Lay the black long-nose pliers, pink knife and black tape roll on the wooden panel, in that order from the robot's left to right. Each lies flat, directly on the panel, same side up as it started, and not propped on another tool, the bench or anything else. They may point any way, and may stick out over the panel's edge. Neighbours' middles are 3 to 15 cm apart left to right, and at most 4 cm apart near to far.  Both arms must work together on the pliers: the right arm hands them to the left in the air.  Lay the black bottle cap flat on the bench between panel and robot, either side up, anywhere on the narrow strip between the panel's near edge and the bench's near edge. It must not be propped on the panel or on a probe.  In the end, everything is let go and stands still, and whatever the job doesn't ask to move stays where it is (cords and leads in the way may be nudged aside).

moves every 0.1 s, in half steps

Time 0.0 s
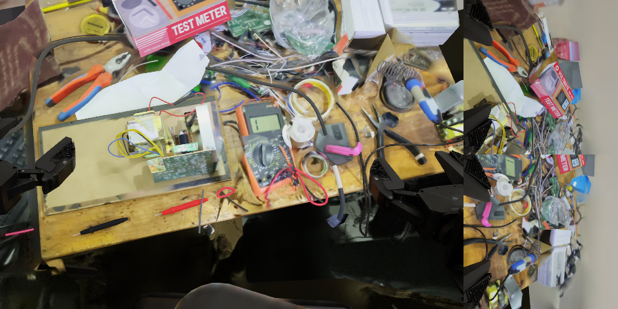C573 R566662303491560580599499511083e586648185 L426657312524556579595504468082e430651194

Le475490490
Le450478479
L496500496e437468474
L496502496e437464474
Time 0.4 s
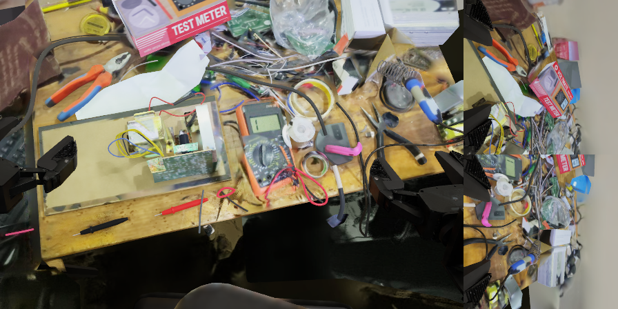C573 R566662303491560580599499511083e586648185 L427656313524556579595504468082e420646190

L496502496e439462476
L496502496e442458477
L496502496e442456479
L496504496e446454481
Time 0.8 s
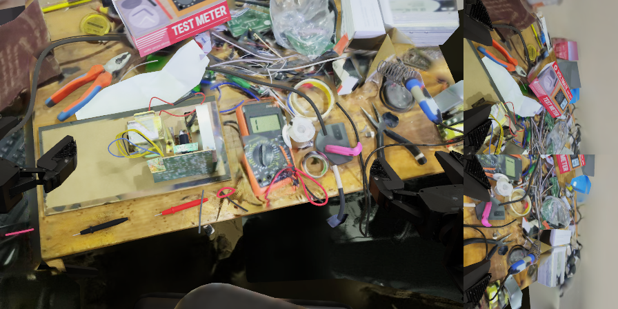C573 R566662303491560580599499511083e586648185 L427656313524555580595504468082e409639186

L496506496
L496504496
hold
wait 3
R505504493494500499500 L503502492494498501500
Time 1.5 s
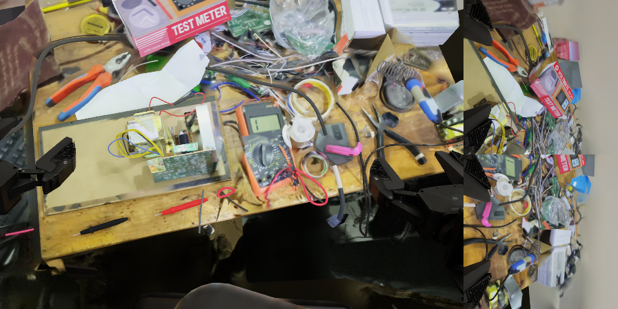C573 R566662303491561579599499512083e586648186 L426657312524557579595504469082e406636186

R511506485490498499500 L509504485490498501500
R522502480486498497500e536500543 L520500474482496504500
R530508473480498496500 L523502464476494506500
R549512469473500492500e607462546 L529492463476494506500e461496580
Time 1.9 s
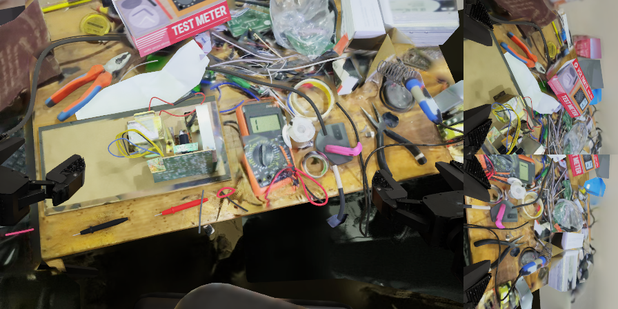C573 R567663299489567573599500514083e590648191 L429660305520568570596502471082e408641194

R553514465471500495500e625438530 L527492465476494504500e406436551
R553516463469500495500e634414518 L525502447466492505500e367384535
R549520463469500493500e618406511 L528504433458490506500e357354534
R535522463471498495500 L529512419450486507500e367344543
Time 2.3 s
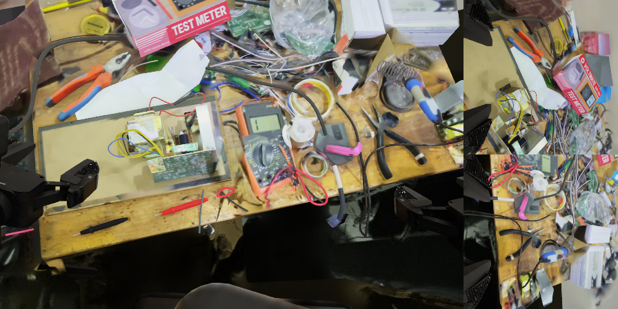C573 R575665292491580559599500516083e614633195 L434658302517574565596502473082e394631200

R531522463473498494500 L526520411446486507500e391350554
R525518471480500496500e555430509 L524526415447488509500e419368562
R520512478484500498500e545438506 L526522433459492508500
R511508485490498499500 L520514458474496504500
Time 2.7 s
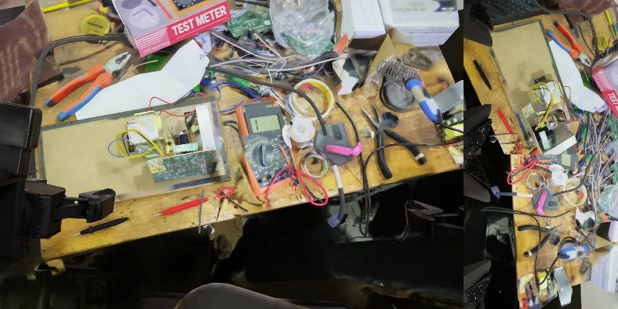C573 R580669286492589545599500517083e625620197 L440661287508592538598499482082e378605211

R506504495 L515508470484498503500
L507504487492500503500
L504502496e495480507
Le496488500
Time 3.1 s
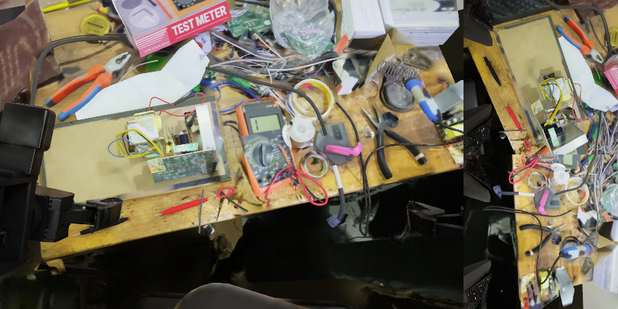C573 R580669285492589544598500517083e626619198 L441662284506594533598500482082e376600215

hold
hold
hold
L512498503502504500500
L525498508502510498500
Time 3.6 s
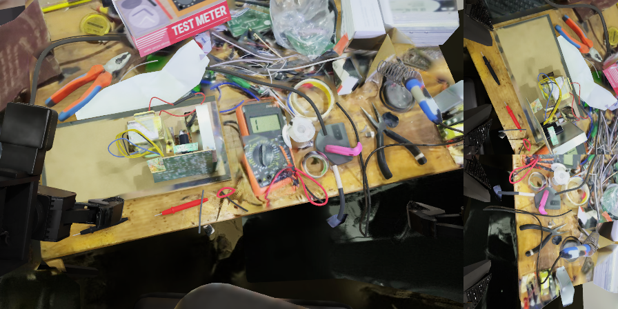C573 R580669285492589544598500517083e626619198 L443661285508594534598499480082e376595218

L556500515502524498494
L577500525504534498494
L591498530504542500489
L601500529504548500491
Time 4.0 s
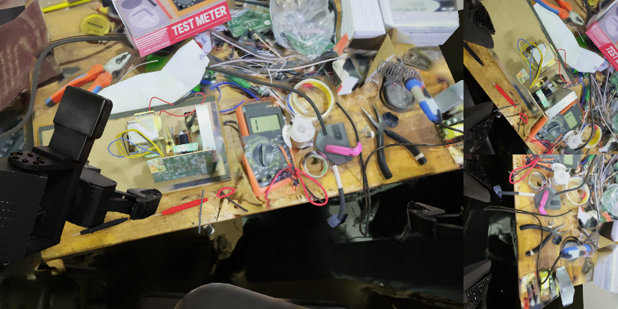C573 R580669285492589544598500517083e626619198 L461660291520592533590496457075e380565239

L613504528504552498488e587408630
L615504531504550496491
L618502537504550496488
L618500537506550495492
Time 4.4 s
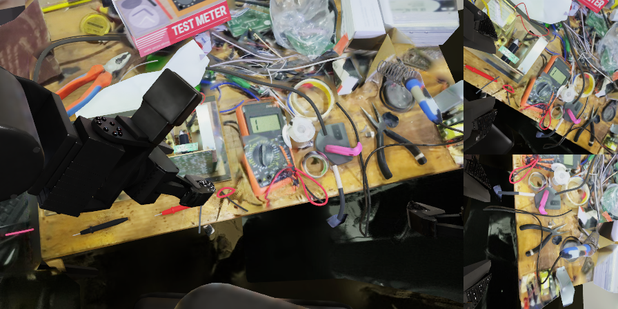C573 R580669285492589544598500517083e626619198 L484661297534590525568495427063e399552261

L618502537505548493488
L616504537505548493492
L616512537505548493488
L616520533505548493492
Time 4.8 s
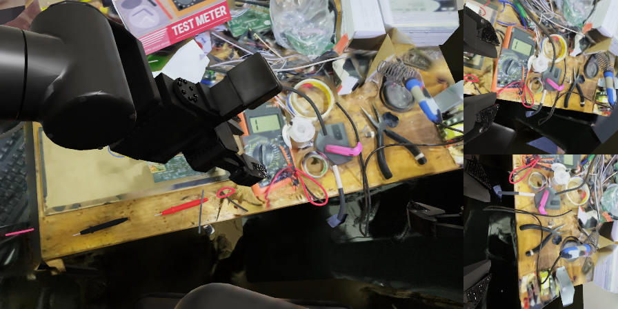C573 R580669285492589544598500517083e626619198 L505661303545588516542495409053e415550274

L613532530505548493488e592542558
L611540530505548493491e591554552
L611548526503548494488
L611550526503548494492
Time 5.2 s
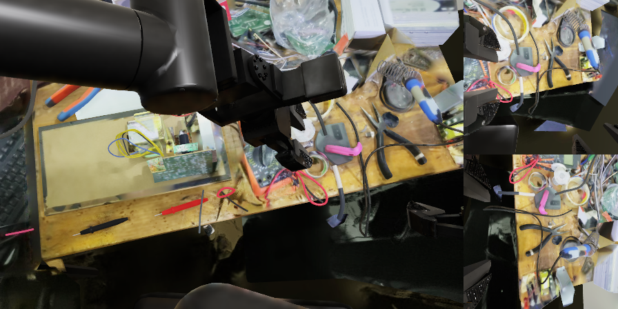C573 R580669285492589544598500517083e626619198 L531670309553585498503497400039e437561285

L605560526506544495490
L599568525506540495493e586602520
L576578517502524496494e563610512
L557582513500508496500
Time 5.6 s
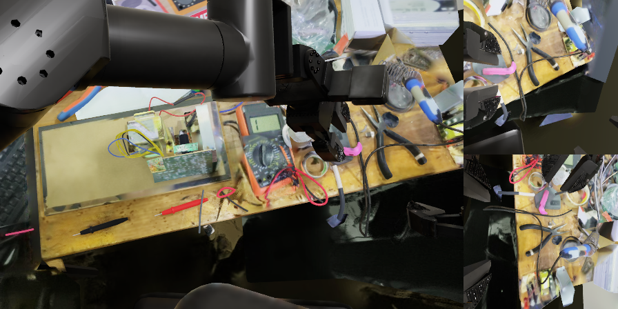C573 R580669285492589544598500517083e626619198 L549683314554583488479500402030e453578289

L535562505
L520542504500504500500
L505520508e502536498
L500508504e494522499
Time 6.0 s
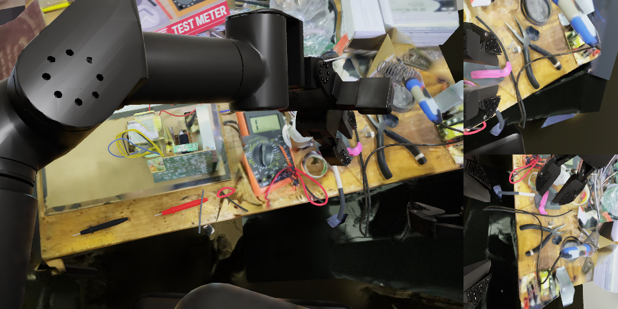C573 R580669285492589544598500517083e626619198 L553690314554583487476500403029e458587288

hold
hold
L496500504
L496500504
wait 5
L502510502
L504518502
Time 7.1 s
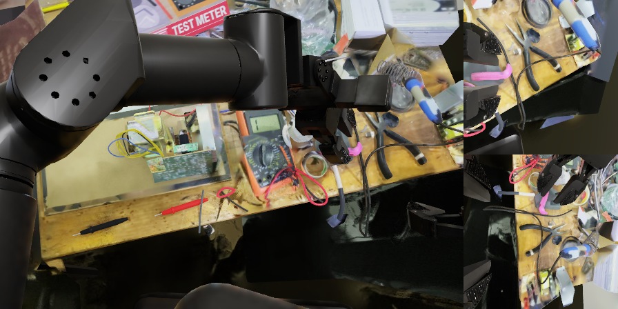C573 R580669285492589544598500517083e626619198 L553691315554583488478500403029e458589288

L508534497
L508546495e507554491
L506540495e503552490
L507528493
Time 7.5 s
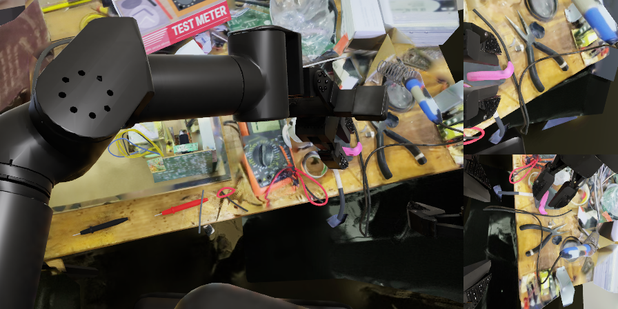C573 R580669285492589544598500517083e626619198 L554698315554583487477500403029e459596287

L504518500
L502514498
L506506495500500500494
L504502498500500500494e496514496
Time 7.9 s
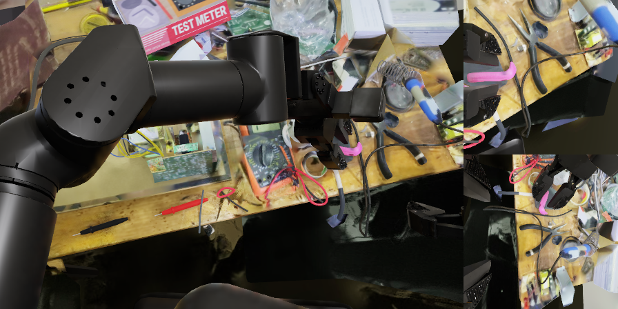C573 R580669285492589544598500517083e626619198 L554700315554583488477500403027e459599286

L504500498500500500488e496512498
L502500496498500500488
L502502496500500500488
L500502498500500500490
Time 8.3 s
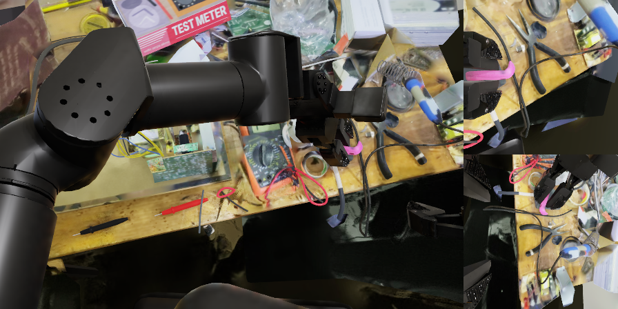C573 R580669285492589544598500517083e626619198 L554700315554583488478500403015e459600286

L500502496500500500492
L500502498500500500492
L500502498500500500495
L500502498500500500504
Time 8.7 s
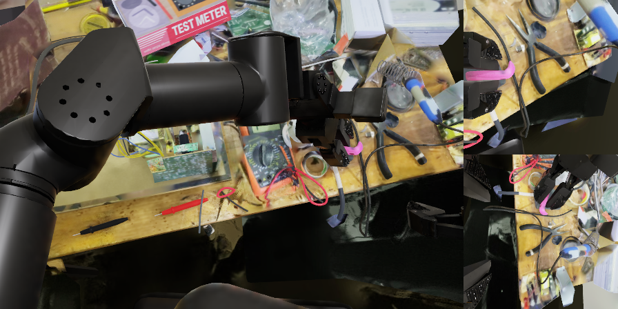C573 R580669285492589544598500517083e626619198 L554700315554583488478500403015e459600286

L504496496
L509490493
L511476491
L514462495
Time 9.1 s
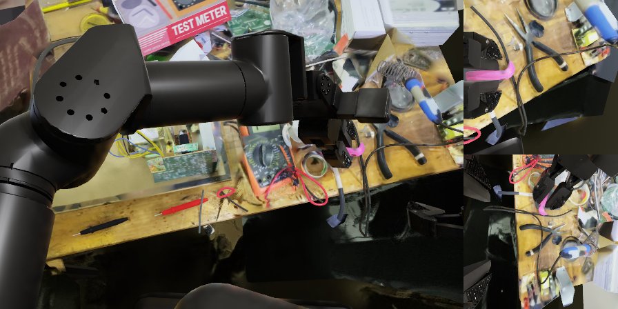C573 R580669285492589544598500517083e626619198 L555698313554584487478500403015e458598286

L512446497e484486505
L504440502e476484506
L506450499
L506466497
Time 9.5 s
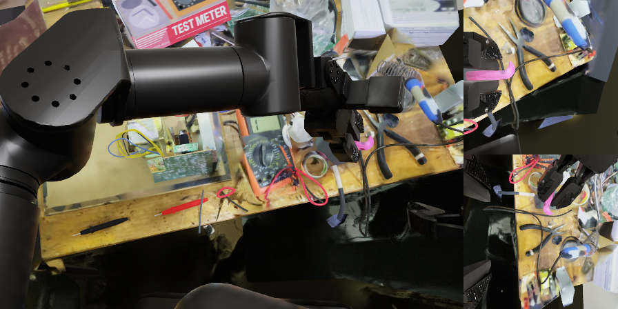C573 R580669285492589544598500517083e626619198 L556688313554583488478500403015e455595287

L502484498
L502494500
hold
hold
L492490497
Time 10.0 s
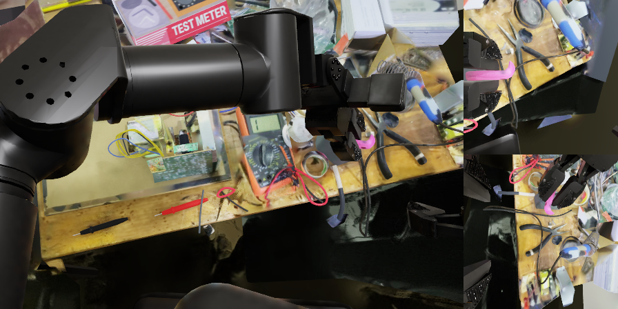C573 R580669285492589544598500517083e626619198 L556687313554583488478500403015e454594288

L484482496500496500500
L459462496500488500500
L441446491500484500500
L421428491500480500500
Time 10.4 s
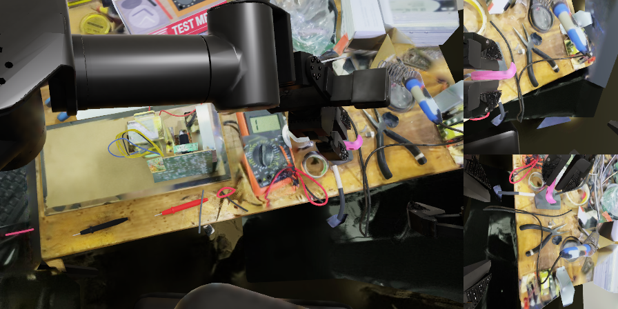C573 R580669285492589544598500517083e626619198 L546679312554584493487500401012e442589288

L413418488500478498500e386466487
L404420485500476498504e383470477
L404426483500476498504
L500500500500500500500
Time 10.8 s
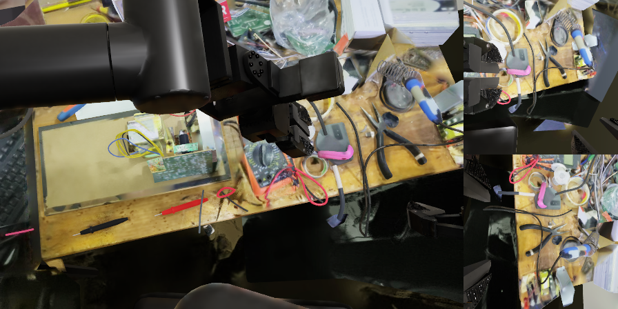C573 R580669285492589544598500517083e626619198 L530666311555583501502499400005e422583284

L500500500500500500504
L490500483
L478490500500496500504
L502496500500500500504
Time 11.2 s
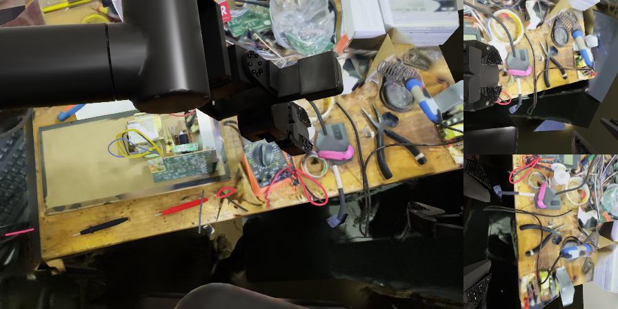C573 R580669285492589544598500517083e626619198 L529667310555584500503499400000e422583284

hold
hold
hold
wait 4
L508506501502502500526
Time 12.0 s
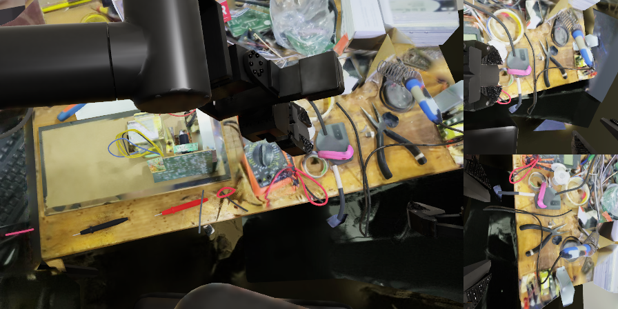C573 R580669285492589544598500517083e626619198 L529667310555584500503499400000e422583284

L516512500502504502526
L532530503501506506522
L547548504499508508510
L561566504501512510505
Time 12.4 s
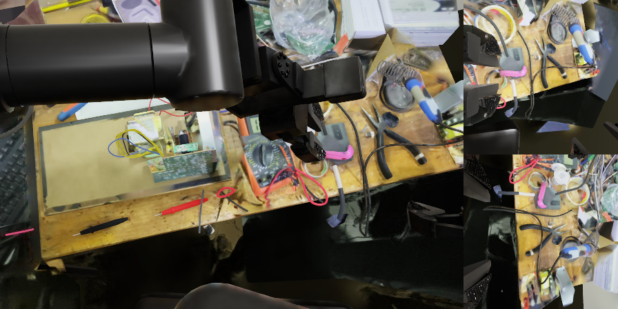C573 R580669285492589544598500517083e626619198 L537673311551586499498500400026e433585287

L571576505501514512500
L558574501501510510500
L544570500501506506500
L522554500
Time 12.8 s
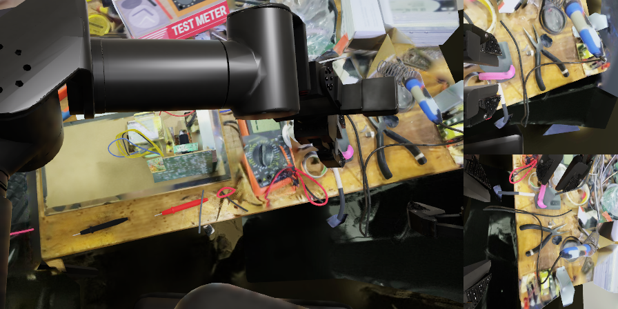C573 R580669285492589544598500517083e626619198 L547685312547588497492501400027e449591288

L514536497500502504500
L504516500
L502506498e502514498
L496506500e496514498
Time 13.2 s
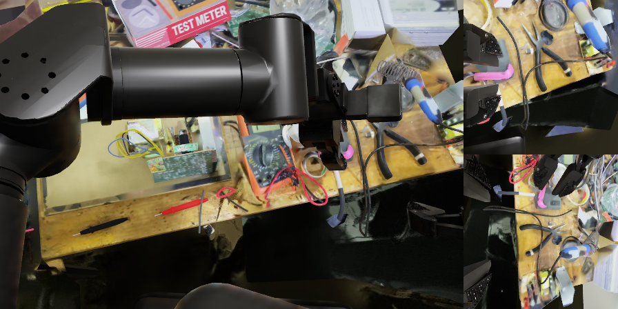C573 R580669285492589544598500517083e626619198 L549689312545589497491501400027e452593288

L500504498
hold
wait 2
L500510500
L504520500
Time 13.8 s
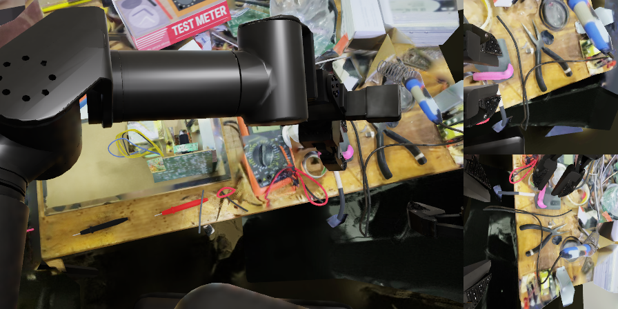C573 R580669285492589544598500517083e626619198 L549690312545589497491501400027e453595287

L506536497
L510548495
L504544496
L502532496e503532492
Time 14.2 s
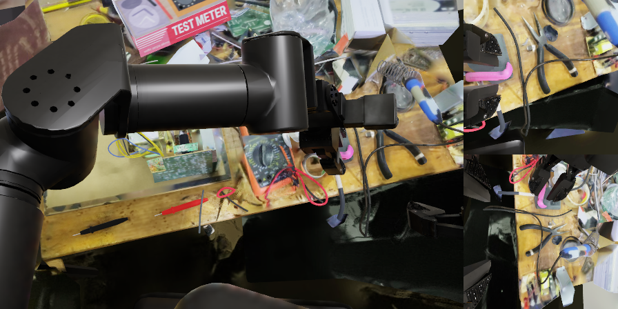C573 R580669285492589544598500517083e626619198 L550697312545589497491501400027e455599286

L500522498e499528492
L502516496
L498508498498500500492
L500502500500500500492
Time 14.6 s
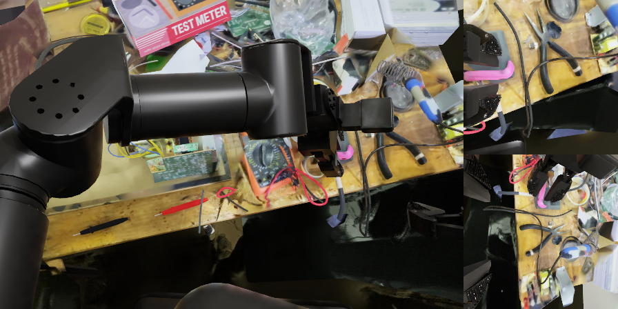C573 R580669285492589544598500517083e626619198 L550700312545589496491500400025e455603285

L500500500500500500484
L500500500500502500486
L502500498500502498488
L500500500500500500490
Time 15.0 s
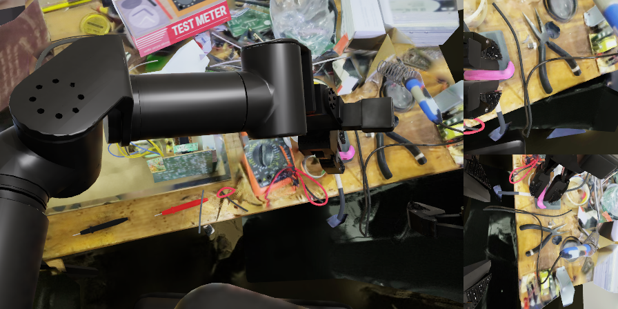C573 R580669285492589544598500517083e626619198 L551700312546589496491500400015e455603285

L498502500500500500494
L500502500500500500494
L500488500500500500494
L498478500
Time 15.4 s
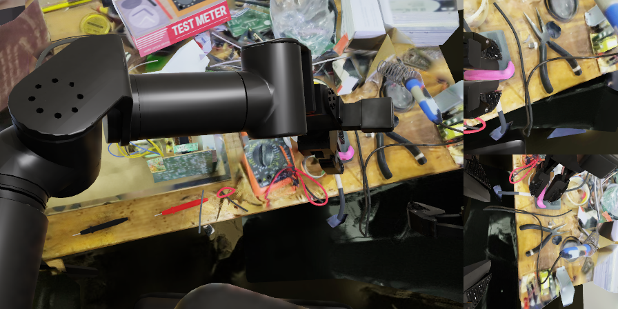C573 R580669285492589544598500517083e626619198 L550699312545589496491500400014e455602286

L502450500
L502430500
L502436504
L500454504e488490503
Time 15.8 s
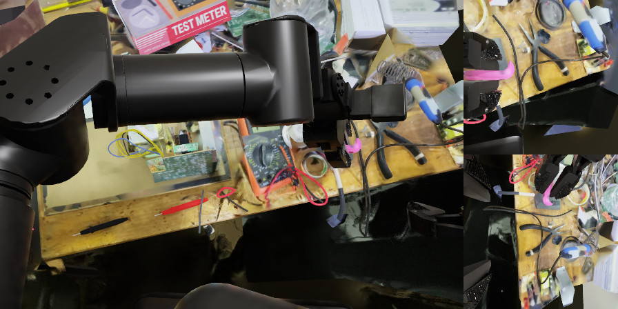C573 R580669285492589544598500517083e626619198 L550688312545589496491500400014e453597287

L498480500e492504499
L504492498
hold
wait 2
L490492497500498500490
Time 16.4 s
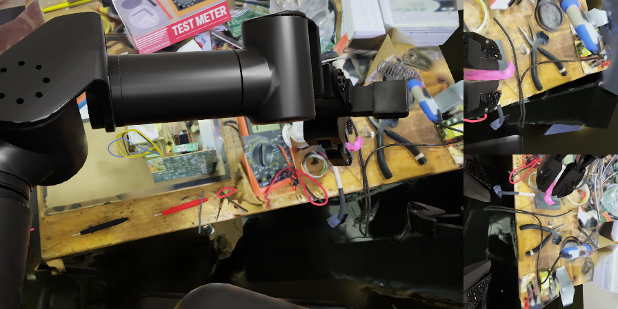C573 R580669285492589544598500517083e626619198 L550686312545589496491500400014e451597287

L482482498500496500490
L458456498500490498490
L440434498502484498490
L419418496502480496490
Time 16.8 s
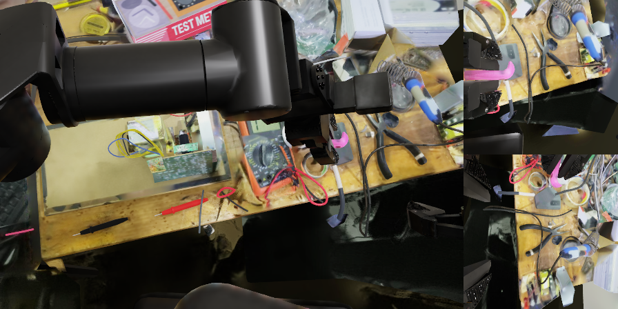C573 R580669285492589544598500517083e626619198 L540677311546589500500501400014e440594287

L413412490502478496490
L403422489502476496490
L400432485502478496490
L392454480502476496490
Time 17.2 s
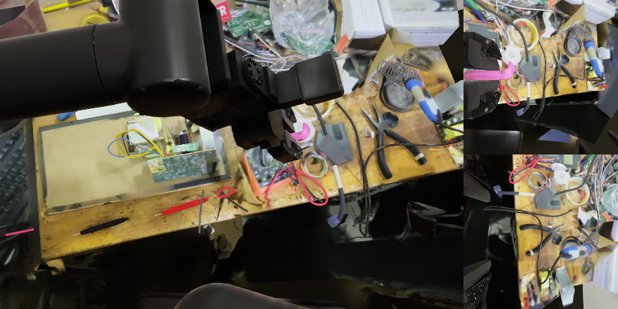C573 R580669285492589544598500517083e626619198 L523664309547588508514502401014e421591283

L387470474502472496490
L378488465500472496490
L374496464500472496490
L374502464500472496490
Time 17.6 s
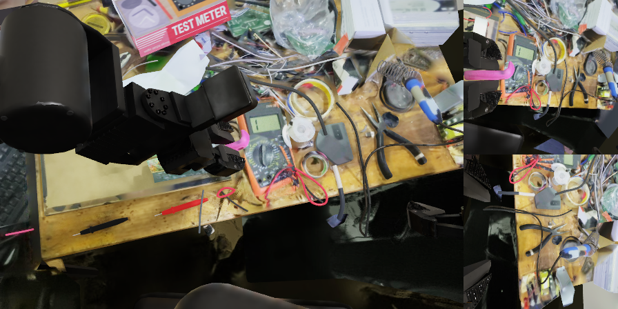C573 R580669285492589544598500517083e626619198 L496660302547586520536502407014e395590265

L376502463500472498490
L374502466500470498490
L374502468502470496490
L377516475502470496490
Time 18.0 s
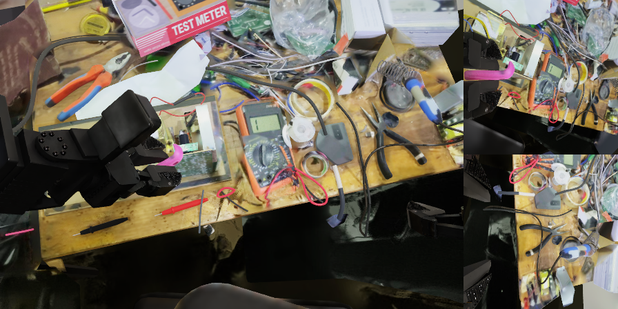C573 R580669285492589544598500517083e626619198 L471661296544585530554502416014e378586239

L382526483500470498490
L385546493500472498490
L390556502500472498490
L390574510498472498490
